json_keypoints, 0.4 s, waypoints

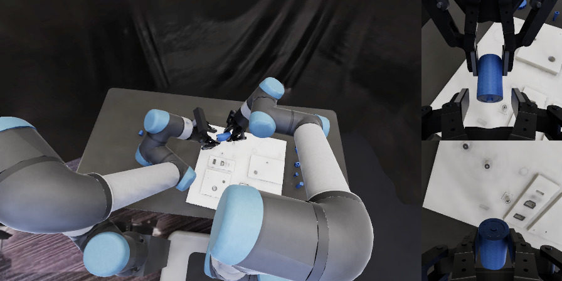R 471 -89 139, -15 39 -91, -94 -34 0, 31. L 451 -34 149, 24 -67 -71, -94 -34 0, 47. Camera 40 -42 951, 44 3 -90, 10 -100 2
{"right": {"points": [488.6, -136.3, 247.9, 495.0, -80.5, 138.8, 447.4, -98.0, 138.9]}, "left": {"points": [422.1, 46.3, 234.3, 419.2, -45.0, 149.5, 482.3, -22.1, 149.2]}}

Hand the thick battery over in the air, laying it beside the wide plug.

{"right": {"points": [488.8, -136.3, 248.1, 480.8, -85.9, 139.1, 462.0, -92.7, 139.1]}, "left": {"points": [427.3, 35.4, 222.4, 423.5, -55.8, 137.6, 487.0, -33.5, 137.4]}}
